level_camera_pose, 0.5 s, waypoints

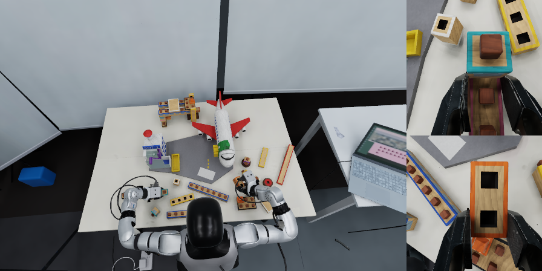R 165 1056 342, -47 78 43, 85 26 45, 32. L -244 1101 327, 63 73 27, 9 27 -96, 31. Camera 1153, -2 85 52, 100 2 0
R541764335453578543585526545032 L439775332563573527509527404031

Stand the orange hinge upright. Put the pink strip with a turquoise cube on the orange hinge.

R541757335430567526571560536019 L448772332560574529479550416018
